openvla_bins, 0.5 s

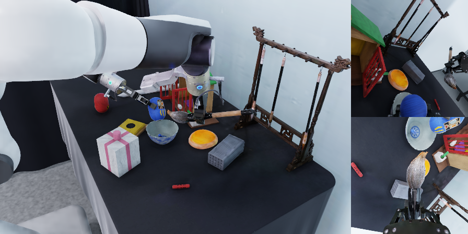R 75 -2 806, 14 52 84, 21 -85 49, 22. L -75 -36 988, 85 51 -15, -12 -9 -99, 56. Camera 621, 0 -84 -54

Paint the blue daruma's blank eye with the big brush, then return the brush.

124 123 143 128 128 128 37 133 126 117 181 142 148 169
